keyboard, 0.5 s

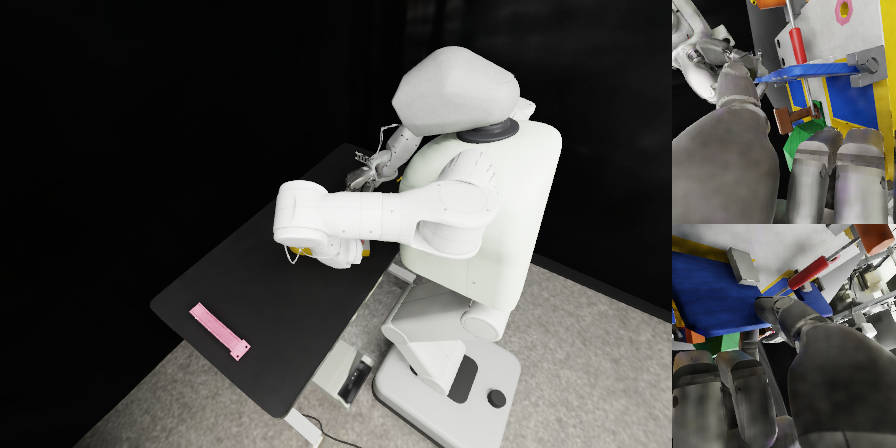R 61 837 853, -23 84 -50, 97 19 -13, 5, tips -39 -89 191, -39 -100 192, -24 -79 96, -4 -83 91, 16 -88 80. L 37 838 716, 57 52 64, -77 61 18, 92, tips -57 44 199, -59 153 198, -25 76 100, -5 79 94, 14 83 85. Camera 935, 0 74 67, 100 0 0

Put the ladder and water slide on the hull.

R> w1 z19 thumb -4 7 4 index -2 -7 3 L> z2
